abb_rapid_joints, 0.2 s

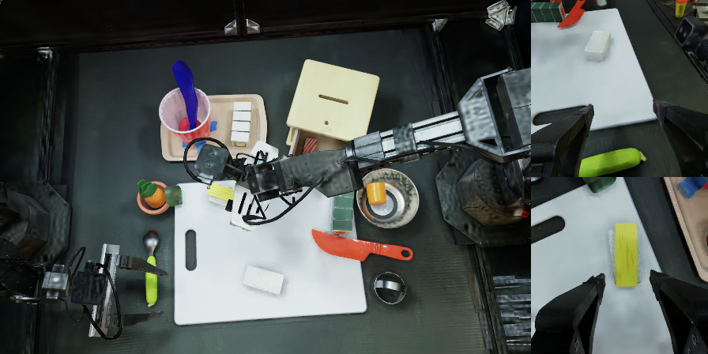R joints 0 16 12 -19 37 36, 28 29 74, 17 42 -89, 93 -37 0, 43. L joints -54 4 72 -53 -60 12, -145 178 67, -13 -92 -36, -99 13 0, 60. Camera -206 -20 882, 31 -1 -95, -7 -100 -1
T_ROB_R: MoveAbsJ [0.2,16.1,11.9,-18.8,36.9,36.5], vmax, fine, tool0;
T_ROB_R: g_MoveTo 43.2;
T_ROB_L: MoveAbsJ [-54.5,3.9,72.1,-52.7,-60.2,12.0], vmax, fine, tool0;
T_ROB_L: g_MoveTo 60.1;

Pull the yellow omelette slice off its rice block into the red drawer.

T_ROB_R: MoveAbsJ [0.2,17.1,12.8,-19.7,35.0,37.7], vmax, fine, tool0;
T_ROB_R: g_MoveTo 43.9;
T_ROB_L: g_MoveTo 60.8;
